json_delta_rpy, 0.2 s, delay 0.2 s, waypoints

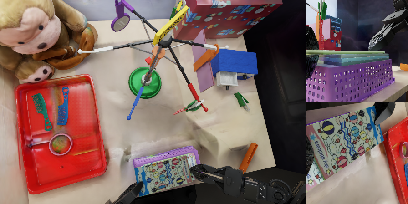R 156 -94 98, 27 69 -67, 93 -37 0, 0. L 143 105 88, 52 -85 0, 0 0 -100, 6. Camera 325 142 731, 16 -19 -97, -15 -97 17

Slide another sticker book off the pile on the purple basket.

{"right": {"position": {"x": -4.7, "y": -29.6, "z": 10.0}, "rotation": {"roll": -0.3, "pitch": 0.4, "yaw": -8.6}, "grip": 0.30}, "left": {"position": {"x": 1.6, "y": 9.9, "z": 40.0}, "rotation": {"roll": 0.4, "pitch": -0.1, "yaw": 0.0}, "grip": 0.00}}
